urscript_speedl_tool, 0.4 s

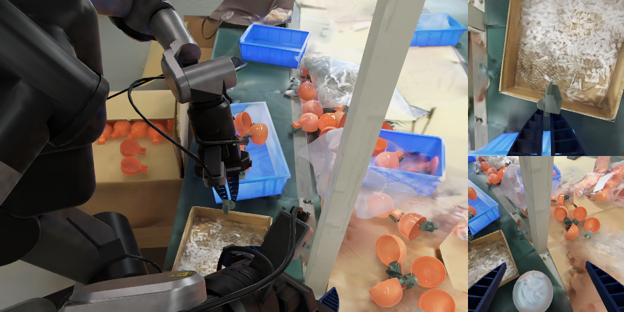R 91 515 318, 51 59 63, 78 0 -62, 102. L -8 676 607, 19 94 -29, -98 19 -3, 7. Camera 774, 0 67 74, 100 0 0

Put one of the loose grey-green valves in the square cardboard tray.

speedl(in_tool([0.000, 0.000, 0.000, 0.00, 0.00, 0.00]), a=5) # right
rq_move(0) # right
speedl(in_tool([0.101, 0.077, 0.099, -0.03, 0.10, 0.01]), a=5) # left
rq_move(255) # left
